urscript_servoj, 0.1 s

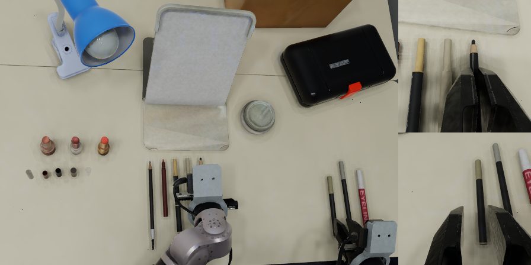R joints 29 -45 -25 -30 56 37 0, 226 -279 53, 79 4 -61, 2 -100 -3, 23. L joints -29 -1 -32 -2 -52 38 59, 319 -8 17, 75 -7 -66, 5 -98 17, 7. Camera 142 206 874, 29 -23 -93, -2 -97 23
servoj([0.5108, -0.7806, -0.4291, -0.5261, 0.9744, 0.6427, -0.0019]) # right
rq_move(183) # right
servoj([-0.5084, -0.0119, -0.5628, -0.0425, -0.9017, 0.6709, 1.0319]) # left
rq_move(233) # left

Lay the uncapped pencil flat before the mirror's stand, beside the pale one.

servoj([0.5175, -0.7826, -0.4406, -0.5223, 0.9614, 0.6409, -0.0116]) # right
rq_move(179) # right
servoj([-0.5029, -0.0109, -0.5640, -0.0271, -0.8946, 0.6556, 1.0193]) # left
rq_move(255) # left
